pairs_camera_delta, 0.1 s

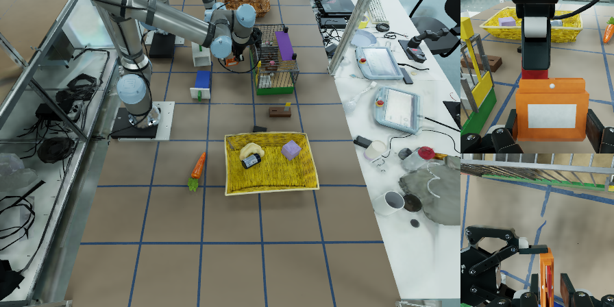R 30 -491 1195, -10 10 99, 23 97 -8, 26. L 8 -485 1257, 22 97 -8, -97 21 -12, 66. Camera 979, 0 -50 -87

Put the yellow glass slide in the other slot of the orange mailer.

R: position x=+29 y=+30 z=-45 rotation rx=-3.4 ry=+1.2 rz=+1.6 grip=-1 | L: position x=+0 y=+0 z=+0 grip=-40
